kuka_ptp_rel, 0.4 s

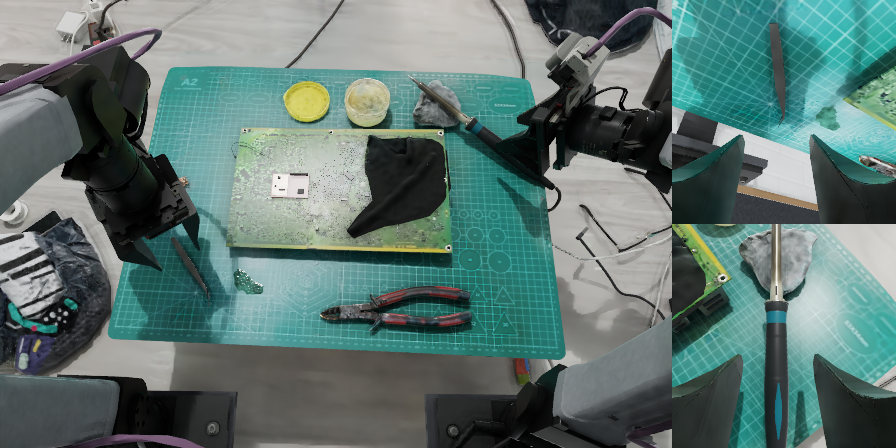R joints -22 103 54 -11 -59 -56, 385 -248 65, 57 69 -45, 78 -63 0, 53. L joints -1 89 57 -63 1 -34, 207 202 70, -7 -2 -100, 54 -84 -2, 48. Camera 23 -8 631, 36 1 -93, 1 -100 -1

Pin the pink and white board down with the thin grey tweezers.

R: PTP_REL {A1 -0.12, A2 -0.20, A3 -0.52, A4 0.75, A5 -0.17, A6 0.30}
R: GRIP(52.5)
L: PTP_REL {A1 -0.30, A2 0.05, A3 0.23, A4 0.17, A5 -0.37, A6 -0.38}
L: GRIP(47.3)
